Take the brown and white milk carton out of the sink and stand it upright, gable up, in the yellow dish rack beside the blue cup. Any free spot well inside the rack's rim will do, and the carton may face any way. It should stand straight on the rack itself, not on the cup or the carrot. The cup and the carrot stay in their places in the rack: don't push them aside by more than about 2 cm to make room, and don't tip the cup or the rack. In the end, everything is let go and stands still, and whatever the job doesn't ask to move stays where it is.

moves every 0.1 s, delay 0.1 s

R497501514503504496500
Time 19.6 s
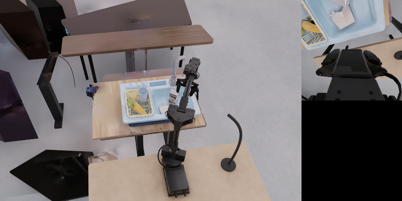C550 R542733457479595476404484521051

R494502526506508493500
R492504534506507493500
R490506535505505494500
R490507534504505494500
R491514531503505494500
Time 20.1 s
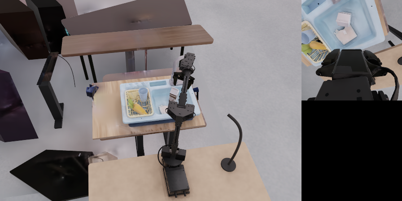C550 R539733470486598489406490532051

R492520529503505494500
R493520526503504495500
R495513516502502497500
R497514508501502497500
R500516504502503497500
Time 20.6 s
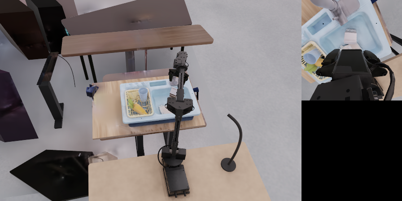C550 R536740482494600497408495539051

R500516501501503497500
R500513500500502498500
R500509500501501498500
R501508500
R501508499500502498500
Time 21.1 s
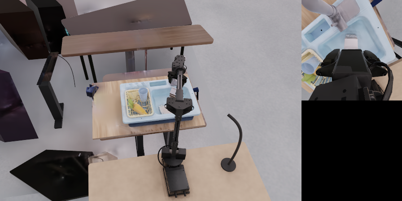C550 R536746484497600500409497542051

R501508500500503498500
R500508499
R500506499
R501504499
hold
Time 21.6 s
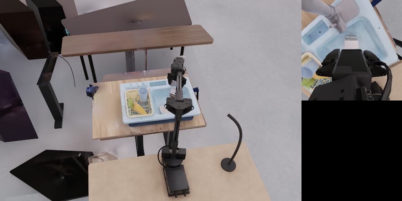C550 R535749484499600501410498543051

hold
R501501499
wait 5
R499506500501501500500
R497512501
R497516500
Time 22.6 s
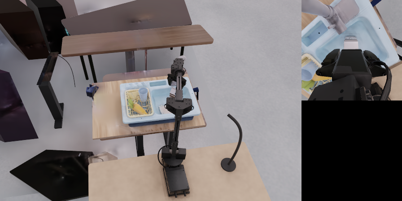C550 R536751485499600501411499545051

R499515500
R500514499
R500512500
R500509500
R499509500
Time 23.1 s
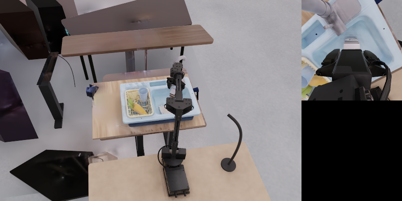C550 R535757485499600503411498545051

R500509500
R500509500
R499510500
R500508500
R500504500499500500460
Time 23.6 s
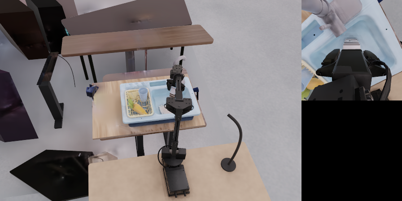C550 R535761485499600503411498545051

R500502500499500500460
R500502500499500500462
R500502500499500500463
R500502500499500500463
R500502500
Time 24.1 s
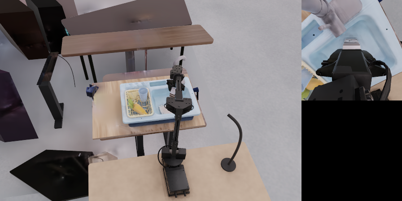C550 R535761485499600503411498545038

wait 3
R499487500500503500490
R500474500500505500490
R500458499500510500490
R500446500502515500490
R497442500503516499490
R493441499502516499490
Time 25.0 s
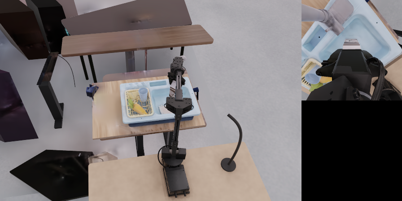C550 R535747485499600499421500561038

R479459497502512500490
R468477497502510500490
R465484495500508500490
R463489495501507500490
R462493495501508500490
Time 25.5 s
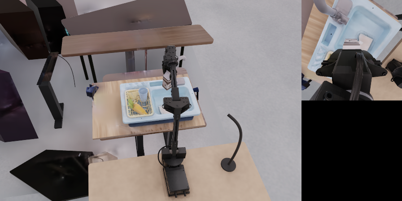C550 R523731483499600501438499579038

R460496495501508500490
R461497494500508500490
R460496493500508500490
R460495494501508500490
R460496494501508500490
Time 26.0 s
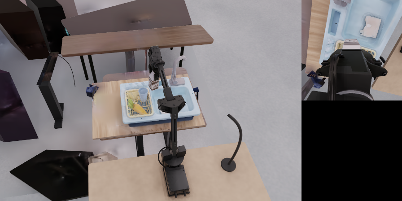C550 R505731482499600501456499590038

R461497493500508500490
R461498493500508500490
R461501494500509500490
R463506494500508500490
R467508494500507500490
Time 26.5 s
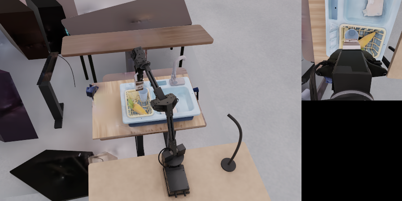C550 R486732480499600501475499597038

R480504495500504500490
R492506497
R499511499501501501490
R501511499
R501507499
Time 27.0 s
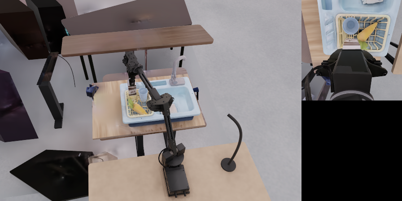C550 R479740479501600498481502598038

R501501498503501502490
R501500499503502502490
R501499499
R501499499
R501499499
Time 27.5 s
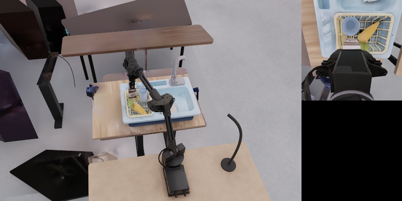C550 R479744479501600499483501598038

R501499499
R501496499
R500494499
R501493499
R501493499
